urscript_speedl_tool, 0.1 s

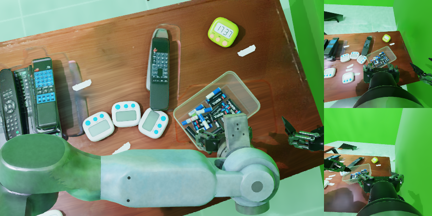R 319 1051 282, -31 56 77, 93 1 37, 103. L 129 1060 237, -6 88 47, 99 0 13, 75. Camera 1219, 0 97 26, 100 0 0

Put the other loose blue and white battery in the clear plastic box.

speedl(in_tool([0.000, 0.000, 0.000, 0.00, 0.00, 0.00]), a=5) # right
rq_move(0) # right
speedl(in_tool([-0.010, -0.011, 0.024, 0.00, -0.03, 0.00]), a=5) # left
rq_move(71) # left
